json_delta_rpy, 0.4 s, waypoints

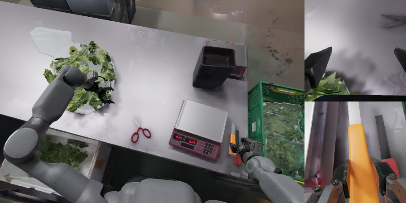R 353 -415 99, 51 -5 -86, -10 -99 -1, 33. L 539 328 181, 14 -48 -86, -96 -27 -1, 88. Camera 103 37 1076, 43 5 -90, 12 -99 0

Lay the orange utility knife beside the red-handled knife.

{"right": {"position": {"x": -21.2, "y": 3.3, "z": -46.7}, "rotation": {"roll": 0.2, "pitch": 0.3, "yaw": 0.4}, "grip": 0.00}, "left": {"position": {"x": -0.1, "y": -0.5, "z": 0.7}, "rotation": {"roll": -0.1, "pitch": -0.1, "yaw": 0.1}, "grip": 1.00}}
